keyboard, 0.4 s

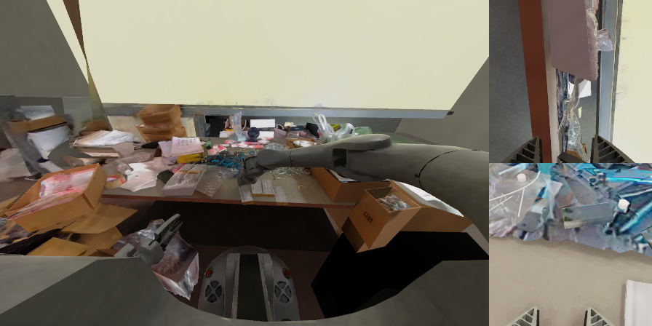R -3 546 669, -12 78 61, 98 -1 21, 35. L -297 535 397, 33 0 94, 0 -100 0, 38. Base. Camera 564, 0 51 86, 100 0 0

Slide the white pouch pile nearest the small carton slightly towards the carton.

R> d1 s13 e1 j1
